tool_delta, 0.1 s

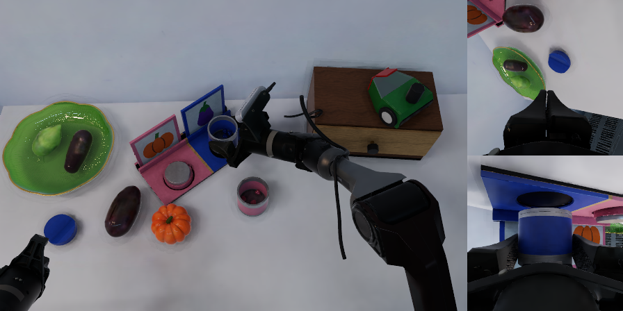R -40 792 507, -78 41 46, -51 1 -86, 66. L -322 660 185, -12 76 64, -42 54 -73, 0. Camera 855, -2 87 49, 100 2 0

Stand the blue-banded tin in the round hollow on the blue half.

R508500502500500499483 L500500500
